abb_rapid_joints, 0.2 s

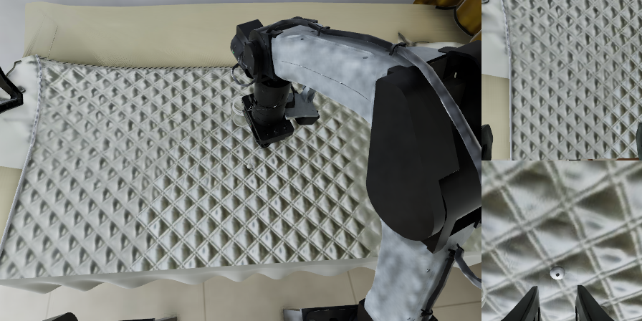R joints 22 118 89 -61 1 95, 361 -86 37, 1 -1 -100, -96 -29 0, 26. L joints 13 78 97 -84 7 12, 276 278 293, 45 -1 -89, -1 -100 1, 98. Camera 57 -6 556, 44 -5 -90, -6 -100 3
T_ROB_R: MoveAbsJ [22.0,118.3,89.1,-60.6,0.7,95.5], vmax, fine, tool0;
T_ROB_R: g_MoveTo 25.5;
T_ROB_L: MoveAbsJ [13.4,77.6,97.1,-83.6,6.7,12.4], vmax, fine, tool0;
T_ROB_L: g_MoveTo 98.1;

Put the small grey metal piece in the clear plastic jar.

T_ROB_R: MoveAbsJ [21.8,119.6,87.9,-58.2,-0.1,94.8], vmax, fine, tool0;
T_ROB_R: g_MoveTo 26.0;
T_ROB_L: g_MoveTo 98.2;
